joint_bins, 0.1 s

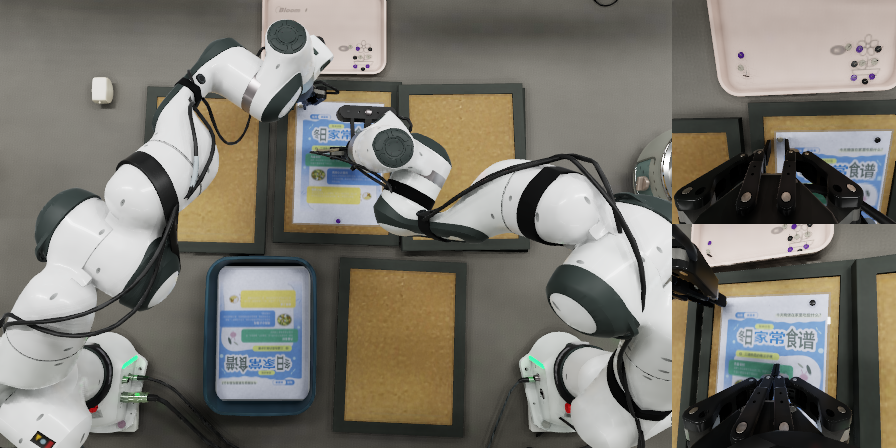R joints 27 38 16 -110 -27 160 64, 486 -40 39, 18 18 -97, 2 -98 -18, 1. L joints -38 55 4 -70 -4 123 -32, 608 83 39, -2 1 -100, -3 -100 -1, 26. Camera 209 -1 1267, 9 0 -100, 0 -100 0

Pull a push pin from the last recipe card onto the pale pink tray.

128 128 128 128 128 128 128 0 128 128 128 128 128 128 128 76
